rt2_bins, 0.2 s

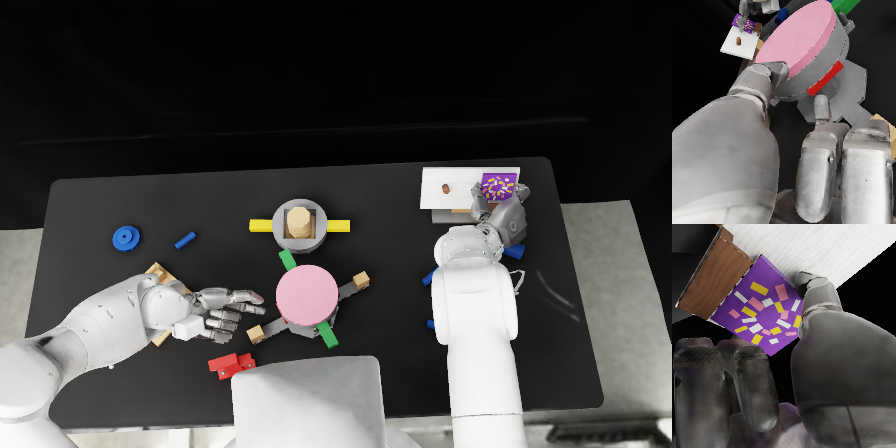R 625 -425 86, 78 -8 -62, 15 99 6, 69, tips -65 -52 201, -64 -136 200, -30 -76 98, -10 -80 91, 9 -86 81. L 414 100 112, -13 -99 -3, -15 5 -99, 36, tips -47 74 194, -47 118 194, -25 80 97, -5 82 92, 13 87 82. Camera 69 -34 1240, 41 -3 -91, -10 -99 -2

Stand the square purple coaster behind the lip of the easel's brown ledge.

0 127 128 126 128 128 128 108 128 128 128 128 128 128 128 128 128 128 128 128 128 128 128 128 128 128 128 128 128 157 128 128 128 128 128 128 128 128 128 128 128 128 128 128 128
